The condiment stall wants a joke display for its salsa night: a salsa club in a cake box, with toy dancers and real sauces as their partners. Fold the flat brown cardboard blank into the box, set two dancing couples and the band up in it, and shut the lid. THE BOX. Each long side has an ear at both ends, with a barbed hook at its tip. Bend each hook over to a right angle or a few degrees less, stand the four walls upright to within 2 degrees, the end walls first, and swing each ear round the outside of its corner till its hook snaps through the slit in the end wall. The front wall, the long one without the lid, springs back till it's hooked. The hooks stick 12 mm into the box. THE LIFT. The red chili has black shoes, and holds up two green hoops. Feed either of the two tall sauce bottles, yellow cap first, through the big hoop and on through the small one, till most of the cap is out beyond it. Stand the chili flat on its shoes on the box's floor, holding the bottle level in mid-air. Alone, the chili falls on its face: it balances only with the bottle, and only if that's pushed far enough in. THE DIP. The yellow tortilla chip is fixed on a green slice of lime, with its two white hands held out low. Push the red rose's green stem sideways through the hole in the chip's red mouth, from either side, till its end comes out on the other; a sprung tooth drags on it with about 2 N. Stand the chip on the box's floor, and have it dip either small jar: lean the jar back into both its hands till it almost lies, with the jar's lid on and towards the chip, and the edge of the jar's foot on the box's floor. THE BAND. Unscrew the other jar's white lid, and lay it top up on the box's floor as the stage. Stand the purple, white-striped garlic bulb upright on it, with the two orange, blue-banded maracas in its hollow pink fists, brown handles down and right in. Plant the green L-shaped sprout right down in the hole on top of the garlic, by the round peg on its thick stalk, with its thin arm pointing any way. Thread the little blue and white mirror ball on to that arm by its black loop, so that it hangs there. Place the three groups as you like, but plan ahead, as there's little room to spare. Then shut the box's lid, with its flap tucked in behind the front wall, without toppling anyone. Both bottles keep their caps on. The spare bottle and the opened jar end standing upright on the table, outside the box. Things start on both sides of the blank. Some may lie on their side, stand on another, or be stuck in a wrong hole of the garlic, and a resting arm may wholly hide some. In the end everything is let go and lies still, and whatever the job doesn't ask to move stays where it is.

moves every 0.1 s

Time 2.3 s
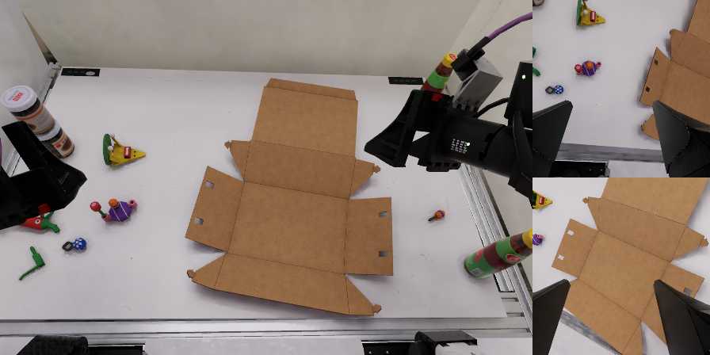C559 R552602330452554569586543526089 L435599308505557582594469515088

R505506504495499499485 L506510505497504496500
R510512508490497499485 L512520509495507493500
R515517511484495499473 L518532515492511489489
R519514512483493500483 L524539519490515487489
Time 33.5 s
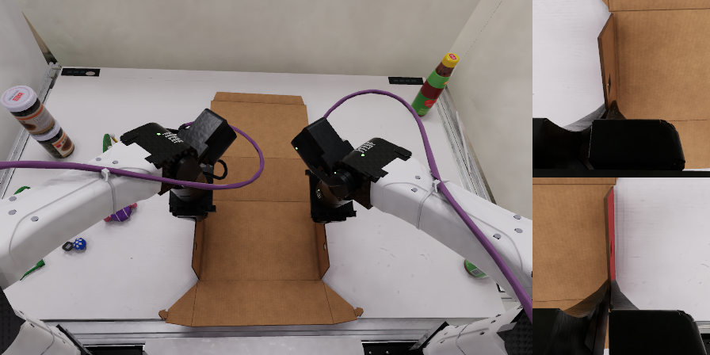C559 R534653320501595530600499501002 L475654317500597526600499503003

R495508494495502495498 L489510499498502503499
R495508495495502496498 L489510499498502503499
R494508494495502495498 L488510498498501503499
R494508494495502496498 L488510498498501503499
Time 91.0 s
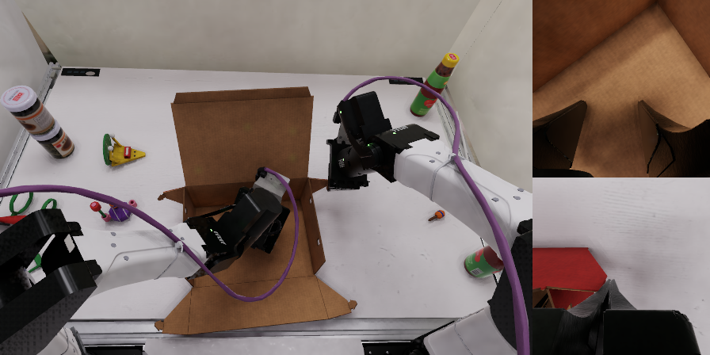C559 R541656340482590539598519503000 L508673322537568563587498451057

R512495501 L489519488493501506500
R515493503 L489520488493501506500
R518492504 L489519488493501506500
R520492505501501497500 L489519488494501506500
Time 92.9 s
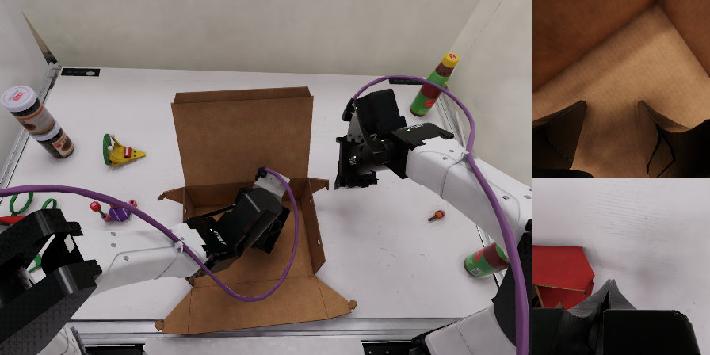C559 R545655341477590538597523504000 L508673322537568563587498451057

R513491503501502496500 L489519489494501506500
R511491504501502496500 L489519488493501506500
R511491504502502497500 L489519488493501506500
R510491505502502496500 L489520488493501506500
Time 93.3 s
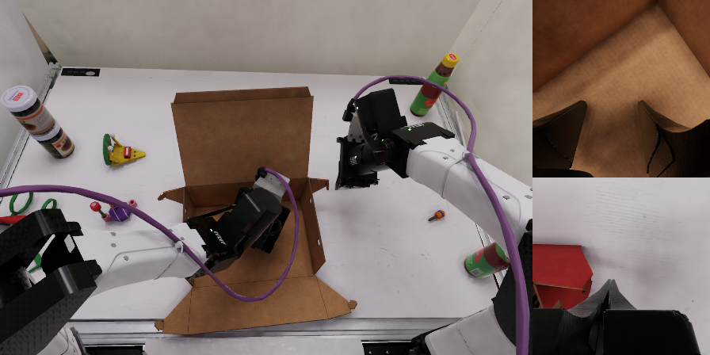C559 R545655341478590538597522504000 L508673322537568563587498451057

R510491505502502497500 L489519488493501506500
R510491505502502496500 L489519489494501506500
R510491504502502497500 L489519489494501506500
R510491505502502497500 L489519488494501506500
R510492504502502497500 L489519488493501506500
R510492505502502496500 L489520488493501506500
R510492505502502496500 L489520488493501506500
R510492505502502496500 L489519488493501506500
R510492504502502497500 L489519488494501506500
R510492504502502497500 L489519489494501506500
R510492504502502497500 L489519489494501506500
R509493504501501497500 L489520488493501506500
R509494503501501497500 L489519488493501506500
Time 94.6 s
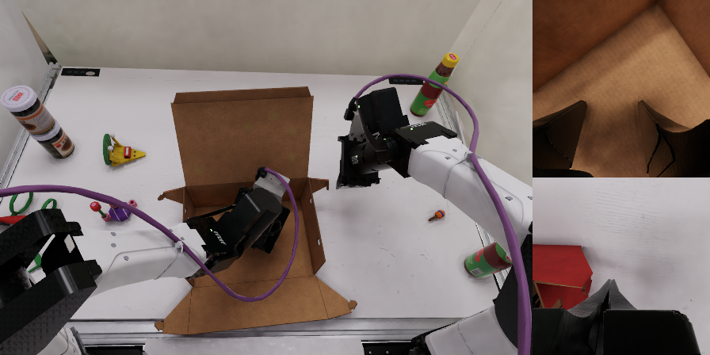C559 R545655341478590538597522504000 L508673322537568563587498451057

R508494504501501497500 L489519488493501506500
R508496503501501497500 L489519488493501506500
R508496503501501497500 L489519488493501506500
R508496503501502497500 L489519489494501506500
R508496488502500498500 L488519489494501506500
R509497473503499499500 L489519489494501506500
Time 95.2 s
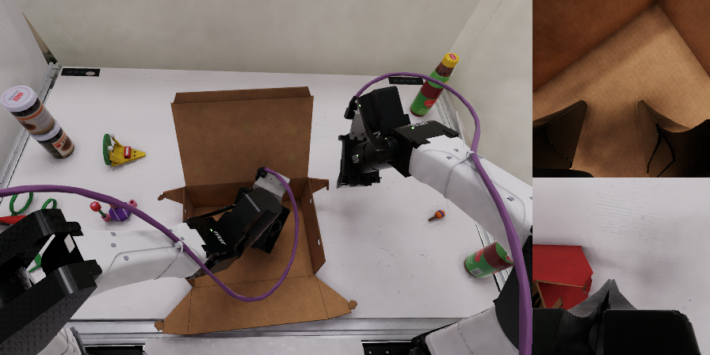C559 R546654340478589539597522505000 L508673322537568563587498451057

R509498471 L489519488493501506500
R504501465502499499500 L489519488493501506500
R497504465502498499500 L489519488493501506500
R498510468 L489519489494501506500
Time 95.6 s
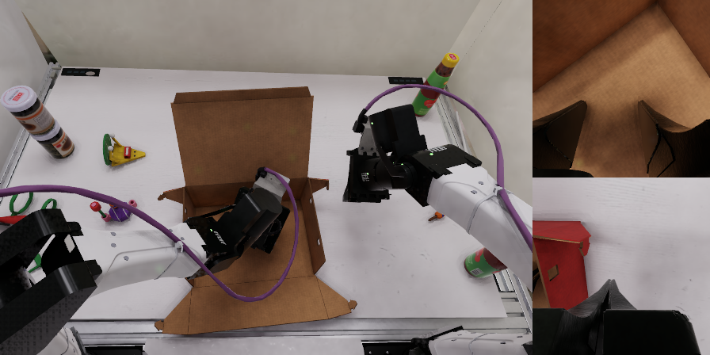C559 R547652330476587542597523508000 L508673322537568563587498451057

R488509472500499499500 L489519489494501506500
R481505482 L489519489494501506500
R484508487 L489519488493501506500
R484508488499503499500 L489520488493501506500
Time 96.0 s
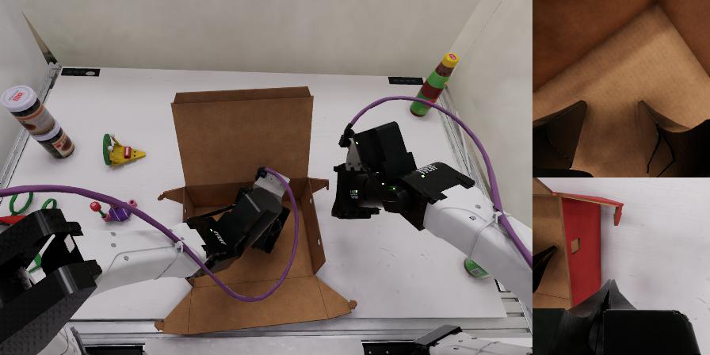C559 R540652323472587541596525513000 L508673322537568563587498451057

R488508491500505499500 L489519488493501506500
R488507492500505498500 L489520488493501506500
R487506493500504498500 L489519489494501506500
R490506497500505498500 L489519489494501506500
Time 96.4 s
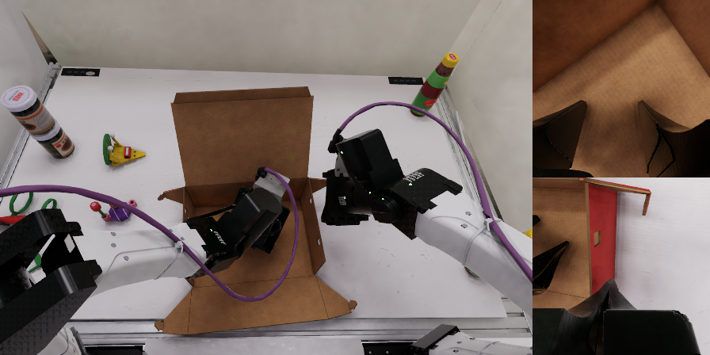C559 R534652320472587541596525513000 L508673322537568563587498451057

R496506500501505498500 L489519489494501506500
R497505501501505497500 L489519488493501506500
R497506502501505497500 L489520488493501506500
R499506502500504497500 L489519488493501506500
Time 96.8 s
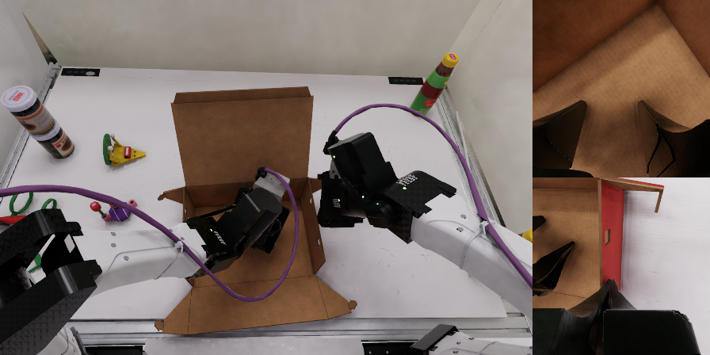C559 R532652320473586542596525512000 L508673322537568563587498451057

R498506502500504498500 L489519488493501506500
R496505502499503498500 L489519489494501506500
R494505502499503498500 L489519489494501506500
R492505501 L489519489494501506500
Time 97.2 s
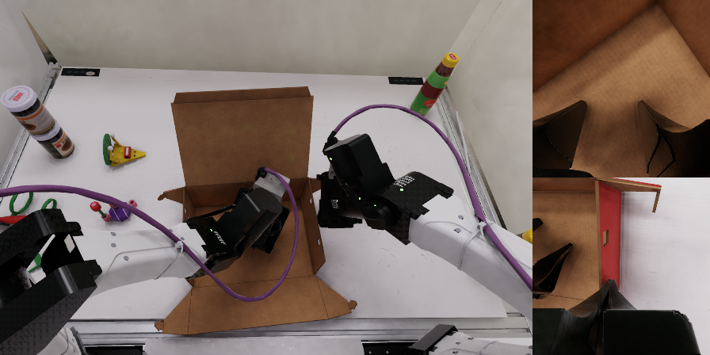C559 R532652320475587543597523510000 L508673322537568563587498451057

R492504502 L489519488493501506500
R492502502 L489519488493501506500
R492502502 L489519488493501506500
R492502502 L489519488493501506500
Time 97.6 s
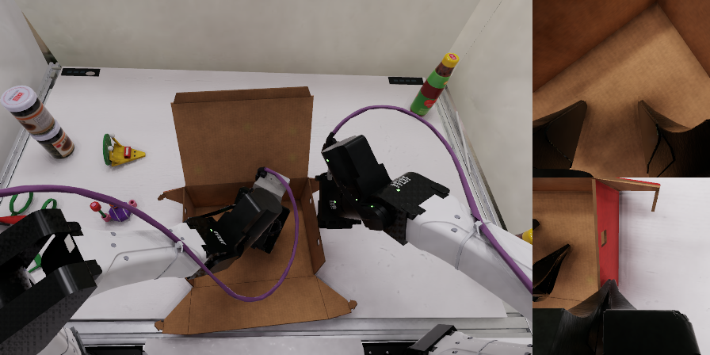C559 R532653320477587544597521509000 L508673322537568563587498451057

R492501502 L489519489494501506500
R492501502 L489519489494501506500
R492501502 L489520489494501506500
R492502502 L489519488493501506500
R492501502 L489519488493501506500
R493501502 L489519488493501506500
R494500502 L489519488493501506500
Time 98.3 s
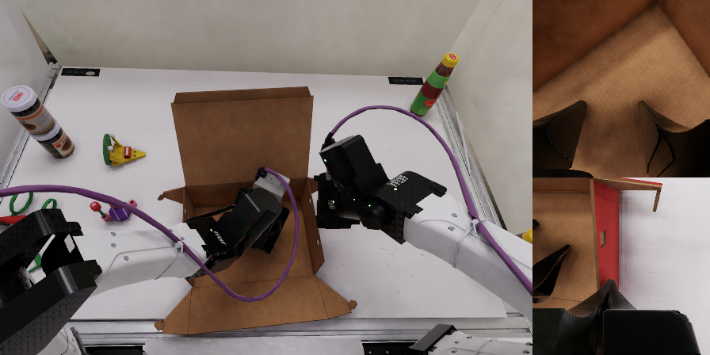C559 R532653320477587543597521509000 L508673322537568563587498451057

R494500502 L489519489494501506500
R494500502 L489519489494501506500
R494500502 L488519489494501506500
R494500502 L489520488493501506500
R495499502 L489519488493501506500
R497499502 L489519488493501506500
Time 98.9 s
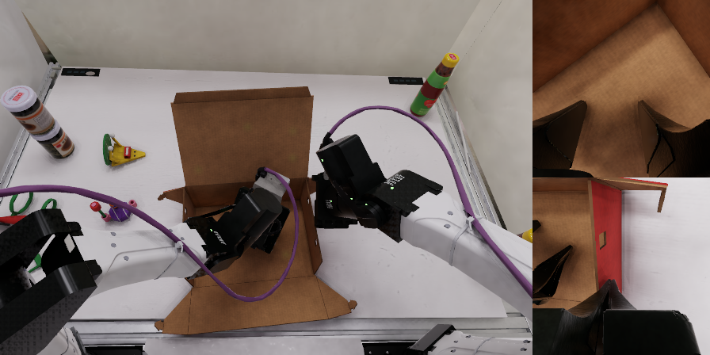C559 R531654320477588542597521508000 L508673322537568563587498451057

R498498502 L489519489494501506500
R498498502 L489519489494501506500
R498498502 L489519488494501506500
R498498502 L489520488493501506500
R498498502 L489520488493501506500
R498498502 L489520488493501506500
R498498502 L489519488493501506500
R498498502 L489519489494501506500
R498498502 L489519489494501506500
R499498501 L488519489494501506500
R499498501 L489520488493501506500
R499498501 L489520488493501506500
R498498501 L489519488493501506500
R497498501 L489519489494501506500
R496498501 L489519489494501506500
R495498501 L489519489494501506500
R496498501 L489519488493501506500
R496498501 L489520488493501506500
